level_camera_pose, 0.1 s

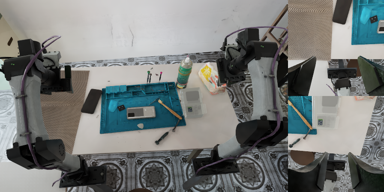R 343 609 479, -7 91 41, 99 2 13, 44. L -351 592 427, -3 88 48, 100 -1 7, 87. Camera 906, -1 83 56, 100 1 0
R586652370493591541599502513044 L412648357497588548600499507087

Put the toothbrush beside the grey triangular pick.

R575662372490592538597501525036 L413660365499590544600500501087
